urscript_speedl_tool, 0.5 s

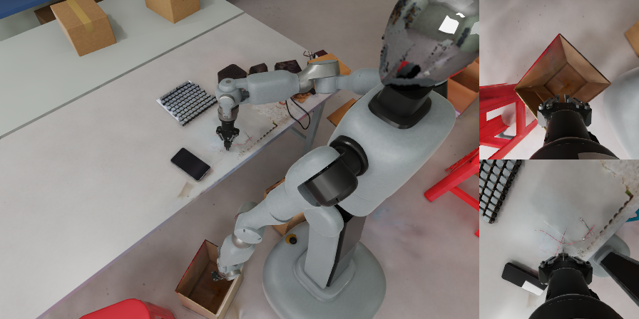R -49 1095 825, -2 99 -10, 99 1 -15, 3. L -100 1568 414, -23 97 5, 93 20 31, 16. Camera 1105, 0 82 57, 100 0 0

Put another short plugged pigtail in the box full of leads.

speedl(in_tool([0.024, 0.027, -0.079, 0.00, 0.00, 0.00]), a=5) # right
rq_move(254) # right
speedl(in_tool([0.000, 0.000, 0.000, 0.00, 0.00, 0.00]), a=5) # left
rq_move(212) # left
